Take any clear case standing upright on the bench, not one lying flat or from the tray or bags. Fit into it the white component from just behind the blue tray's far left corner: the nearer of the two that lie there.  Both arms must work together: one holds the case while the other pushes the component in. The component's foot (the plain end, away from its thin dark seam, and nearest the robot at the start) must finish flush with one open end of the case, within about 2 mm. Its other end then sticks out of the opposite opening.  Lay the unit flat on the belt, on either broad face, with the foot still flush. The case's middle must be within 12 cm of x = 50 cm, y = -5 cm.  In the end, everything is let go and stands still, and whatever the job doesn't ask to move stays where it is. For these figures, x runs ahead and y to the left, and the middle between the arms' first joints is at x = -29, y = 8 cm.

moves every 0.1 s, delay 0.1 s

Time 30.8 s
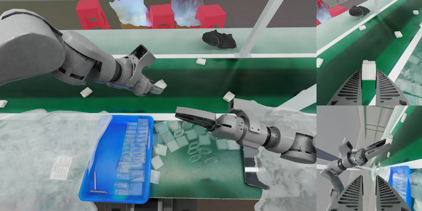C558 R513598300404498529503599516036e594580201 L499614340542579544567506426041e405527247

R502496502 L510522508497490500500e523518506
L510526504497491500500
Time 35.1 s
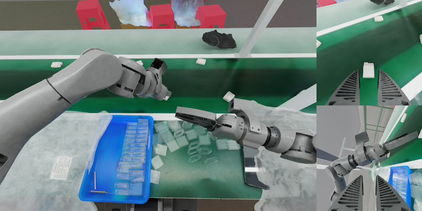C558 R514597300404498529503599517036e596577201 L505631347529582550586501449054e423540249

L490482484
L494491490
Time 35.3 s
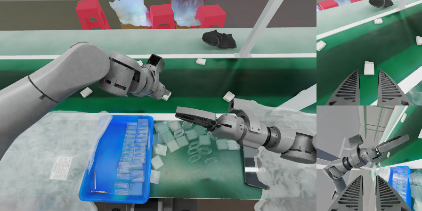C558 R514597300404498529503599517036e596577201 L503626344529582550586501449054e418540249

L498498496
L501501497
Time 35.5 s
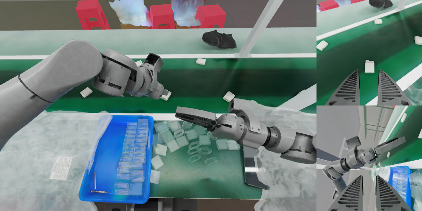C558 R514597300404498529503599517036e596577201 L501624343529582550586501449054e416541249

L501501497
L501501497
L501500497
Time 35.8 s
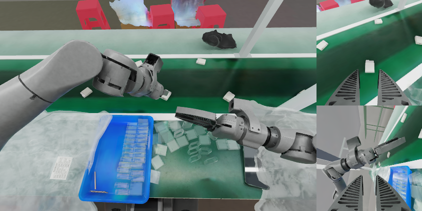C558 R514597300404498529503599517036e596577201 L501624343529582550586501449054e416541249

hold
hold
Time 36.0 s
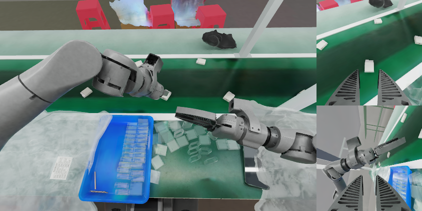C558 R514597300404498529503599517036e596577201 L501624342529582549586500449054e416541248

hold
hold
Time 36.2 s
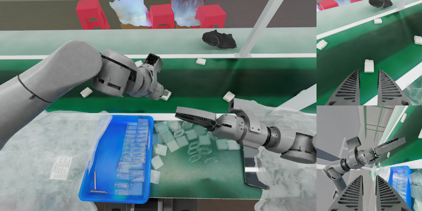C558 R514597300404498529503599517036e596577201 L502624342529582549586500449054e416541248

hold
hold
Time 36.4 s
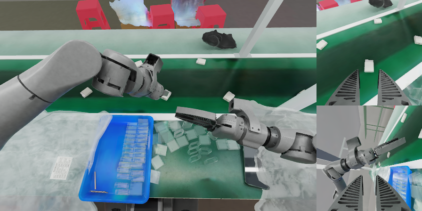C558 R514597300404498529503599517036e596577201 L502624342529582549586500449054e416541248

hold
hold
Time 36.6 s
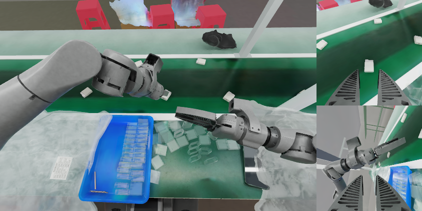C558 R514597300404498529503599517036e596577201 L502624342529582549586500449054e416541248

hold
hold
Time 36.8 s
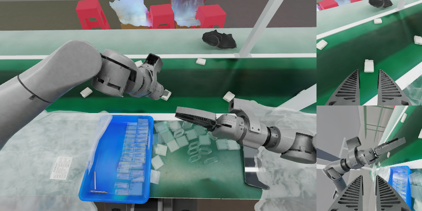C558 R514597300404498529503599517036e596577201 L502624342529582549586500449054e416541248

hold
hold
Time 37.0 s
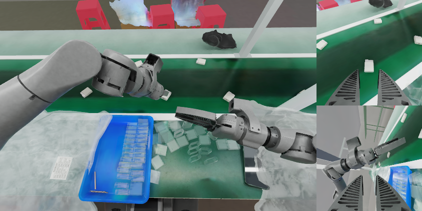C558 R514597300404498529503599517036e596577201 L502624342529582549586500449054e416541248

hold
hold
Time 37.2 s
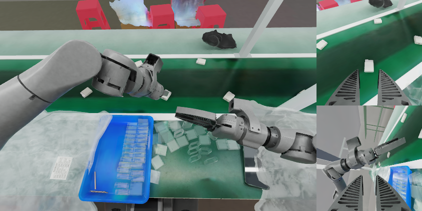C558 R514597300404498529503599517036e596577201 L502624342529582549586500449054e416541248

done
